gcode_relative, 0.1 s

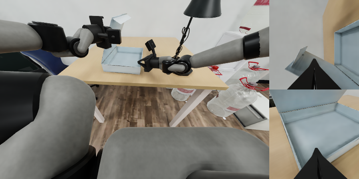R 522 30 66, 58 77 -27, 80 -60 2, 0. L 508 147 225, 82 -57 -7, -6 3 -100, 0. Base. Camera 63 59 302, 69 0 -72, 0 -100 0

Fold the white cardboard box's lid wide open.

T1 G91 G1 X0.0 Y0.0 Z0.0 A0.0 B-0.3 C-0.1 S0.0
T2 G91 G1 X2.9 Y14.6 Z6.4 A0.1 B-0.4 C1.8 S0.0
